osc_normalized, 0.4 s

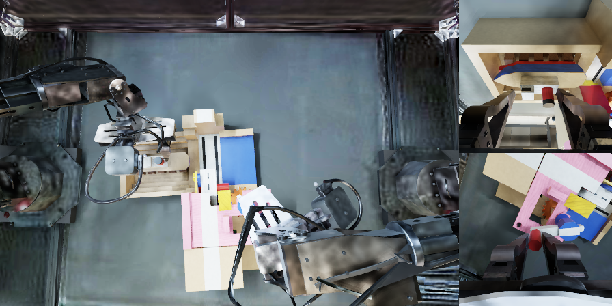R -76 -62 221, -1 0 -100, 87 50 -1, 16. L 59 177 95, -52 -5 -85, 8 -100 1, 58. Camera 0 1 699, 12 0 -99, 1 -100 0

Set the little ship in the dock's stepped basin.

[0.000, 0.000, 0.000, 0.000, 0.000, 0.000, 1.00, 0.092, 0.005, 0.151, 0.000, 0.000, 0.000, -0.92]
